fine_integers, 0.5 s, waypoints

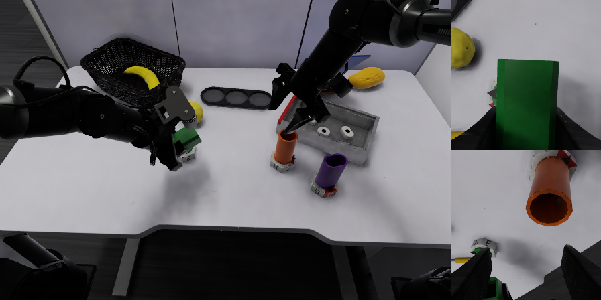R 314 -82 151, -3 36 -93, -87 -48 -15, 59. L 275 141 101, 50 -29 -82, -78 -56 -28, 39. Camera -93 16 536, 63 4 -77, 5 -100 -1
31386,-8192,15125,-24490,14050,3044,5850,27524,14097,10085,26027,-14751,9449,3892

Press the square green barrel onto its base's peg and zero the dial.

33374,-6325,19764,-22385,9537,3347,5950,35042,6479,11356,22193,-15304,16143,0
